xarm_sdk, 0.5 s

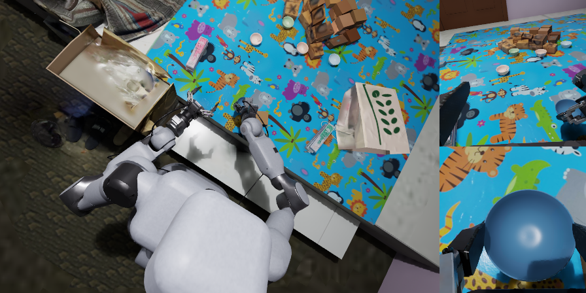R 572 57 100, 55 27 -79, 44 -90 0, 78. L 427 208 347, 96 -16 -22, -17 -98 -4, 100. Camera 125 89 1253, 14 -5 -99, 54 -84 11
right.set_servo_cartesian([571.9, 56.9, 100.4, 179.8, -37.7, 26.2])
right.set_gripper_position(662)
left.set_servo_cartesian([426.9, 208.5, 347.1, -170.2, -76.9, -19.4])
left.set_gripper_position(850)

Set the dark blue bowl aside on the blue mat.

right.set_servo_cartesian([587.0, -18.5, 103.4, 179.6, -38.0, 20.1])
right.set_gripper_position(561)
